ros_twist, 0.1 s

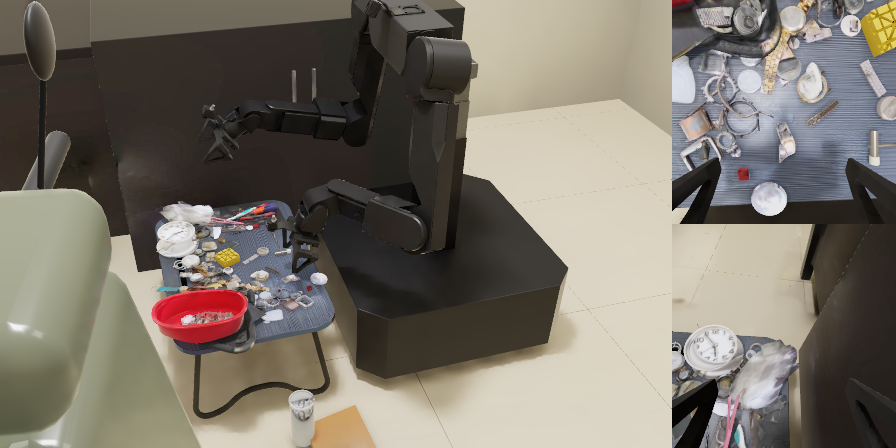R 596 -269 225, 81 -8 -58, 0 -99 14, 99. L 438 100 82, 39 -7 -92, 0 -100 7, 99. Base. Camera 760 1597 1227, -23 -79 -56, -96 28 0

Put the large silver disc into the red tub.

right_twist: {linear: {x: 0.000, y: 0.000, z: 0.000}, angular: {x: 0.00, y: 0.00, z: 0.00}}
right_gripper: {position: 0.099}
left_twist: {linear: {x: -0.177, y: 0.021, z: -0.092}, angular: {x: 0.21, y: 0.48, z: -0.01}}
left_gripper: {position: 0.099}
cmd_vel: {linear: {x: 0.000, y: 0.000}, angular: {z: 0.00}}
